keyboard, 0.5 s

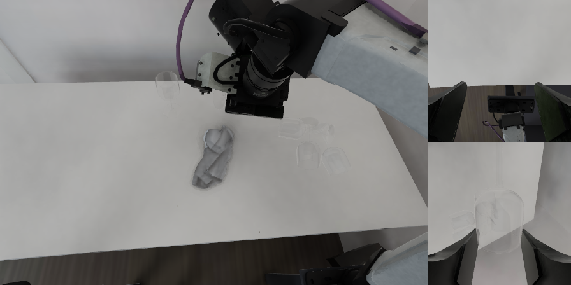R 124 368 310, 4 89 45, 10 -45 89, 54. L -371 264 198, -3 89 45, 100 0 7, 87. Camera 563, 3 88 48, 100 -4 0

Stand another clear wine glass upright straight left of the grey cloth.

R> a55 r9 w3 i4 q16 l10 x41
